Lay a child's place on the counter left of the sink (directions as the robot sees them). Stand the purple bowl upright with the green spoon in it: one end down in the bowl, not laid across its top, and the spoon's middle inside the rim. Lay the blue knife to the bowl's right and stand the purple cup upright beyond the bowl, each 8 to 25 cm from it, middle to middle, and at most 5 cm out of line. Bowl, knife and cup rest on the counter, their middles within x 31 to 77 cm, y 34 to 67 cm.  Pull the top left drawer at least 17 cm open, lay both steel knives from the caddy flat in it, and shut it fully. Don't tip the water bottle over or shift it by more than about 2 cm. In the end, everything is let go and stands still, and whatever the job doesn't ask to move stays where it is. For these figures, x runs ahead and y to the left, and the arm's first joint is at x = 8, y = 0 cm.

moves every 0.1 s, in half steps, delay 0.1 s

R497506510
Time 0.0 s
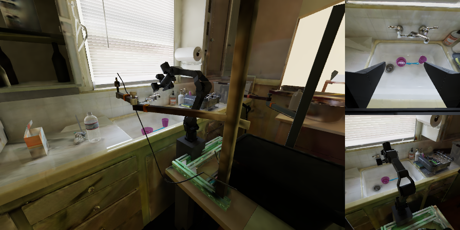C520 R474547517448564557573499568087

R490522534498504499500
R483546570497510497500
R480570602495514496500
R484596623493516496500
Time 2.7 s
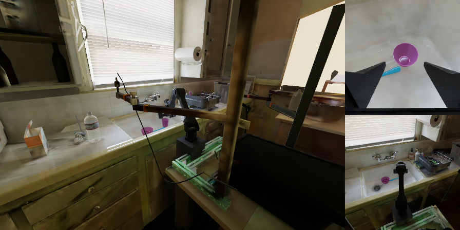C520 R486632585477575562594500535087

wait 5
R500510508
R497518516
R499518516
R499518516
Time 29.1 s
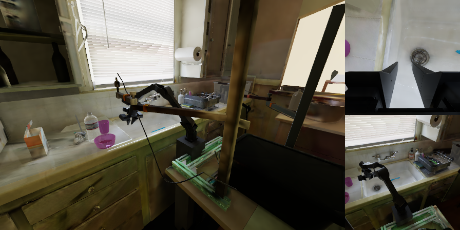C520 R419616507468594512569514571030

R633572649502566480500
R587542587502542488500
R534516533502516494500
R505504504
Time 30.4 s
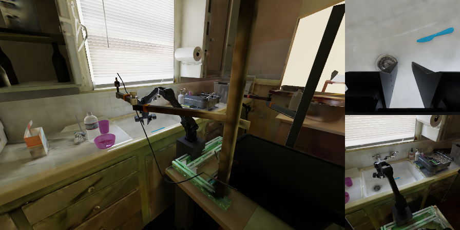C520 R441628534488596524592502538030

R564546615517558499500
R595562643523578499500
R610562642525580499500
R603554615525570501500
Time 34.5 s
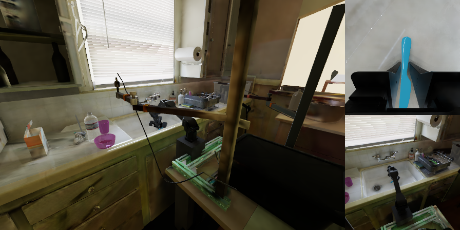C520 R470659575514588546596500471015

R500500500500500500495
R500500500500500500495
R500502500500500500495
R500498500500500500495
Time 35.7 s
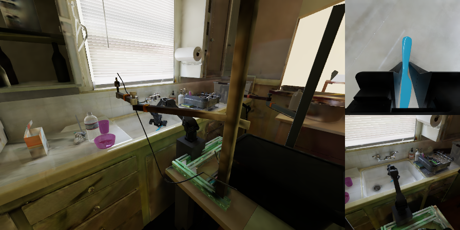C520 R470654575514588545596500471010

hold
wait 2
R484490491499496502500
R444466464501486504500
R395438420500472506500
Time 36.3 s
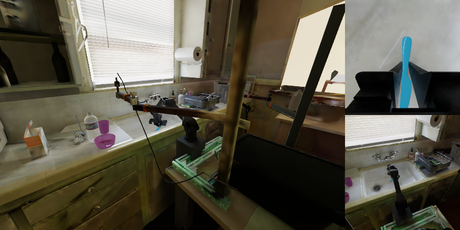C520 R468652574512588545596500473010

R356414375500458508500
R343394334500450508500
R350388296497446510500
R374390272497444510500
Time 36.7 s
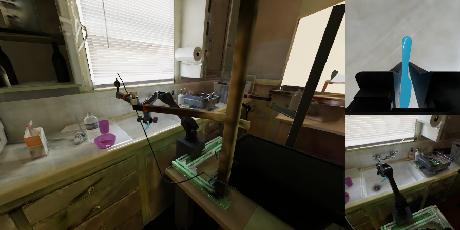C520 R440634547494589546600506502010

R410400266495444509500
R446414277495448509500
R475434306496454507500
R494454352496466505500
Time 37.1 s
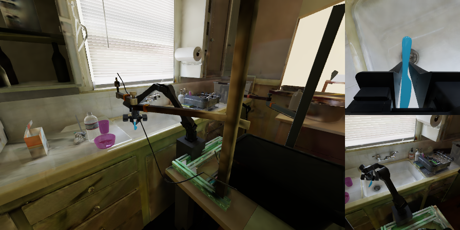C520 R423614503472589537591513538010

R503474413499480504500
R503490468499492502500
R502500494
hold
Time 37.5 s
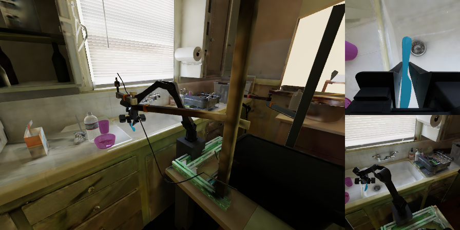C520 R422609487465588532585516550010

hold
hold
R476498468498490506500
R432494387494466521500
R405488317490446534500
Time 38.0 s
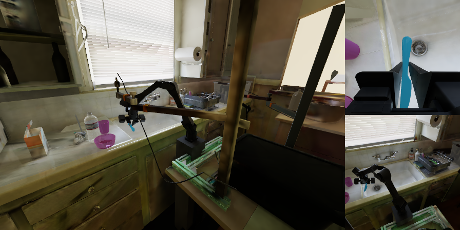C520 R419609483461587529582519554010

R427486334491452531500
R470490420495478515500
R495496488
hold
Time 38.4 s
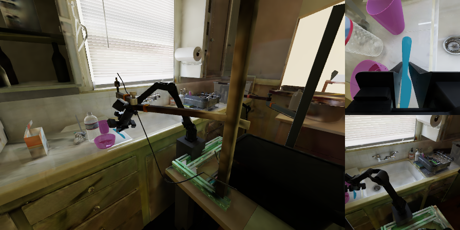C520 R407607458442581512562534571010

hold
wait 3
R500504500
R498508499
R500510500
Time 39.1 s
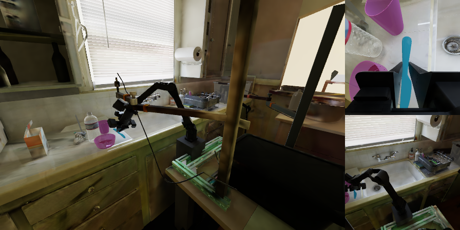C520 R407607458442580512562534570010

R500512500
R500512500
R500512500
R500510500
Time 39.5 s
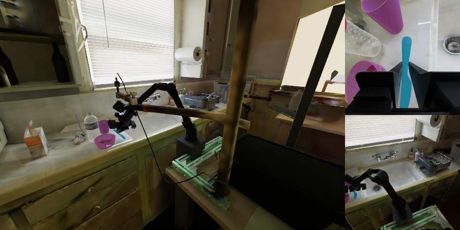C520 R407609458442580513562534570010

R500510500
R502512501
R502512501
R500510500
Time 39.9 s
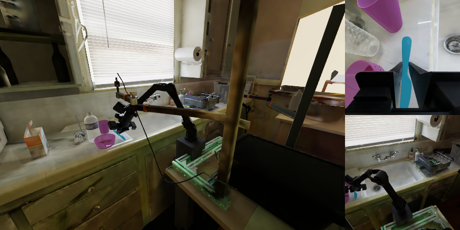C520 R407611458442580513562534570010

R501508498501500498522
R500502500500500500522
R500500500500500500513
hold
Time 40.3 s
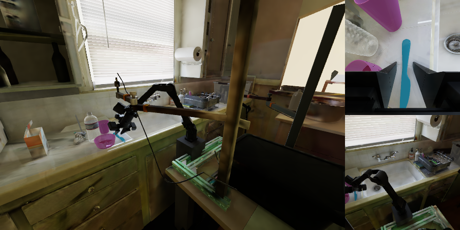C520 R407612458442581513562534570034

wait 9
R502500499500498500500
R507498492504490499500
R516494482509480498500
R521492473514470496500
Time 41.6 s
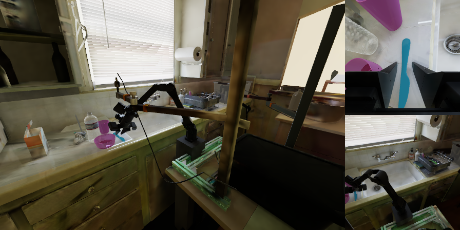C520 R408612457442581512560532573033

R529490467518462497500
R535490460520454498500
R540490458524448497500
R543490454526444497500
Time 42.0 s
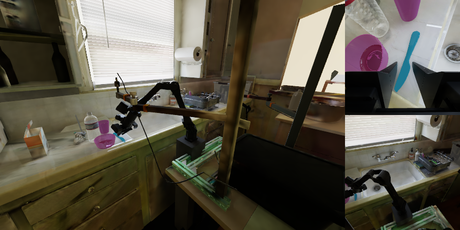C520 R414610450442581505537522590033

R547490454527442500500
R551492455527442500500
R551494457527442502500
R550496459526442504500
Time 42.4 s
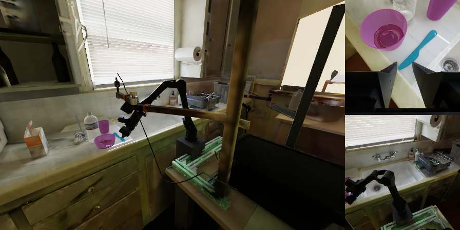C520 R423607441442581495498504600033

R549498462526446504500
R545498468524450505500
R540500472520458504500
R534502477516464503500
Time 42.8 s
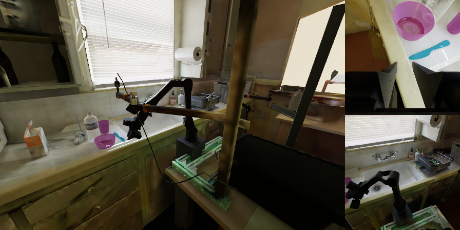C520 R432606434444581487462488592033

R526500483511474503500
R516500488506484502500
R507500498502494501500
hold
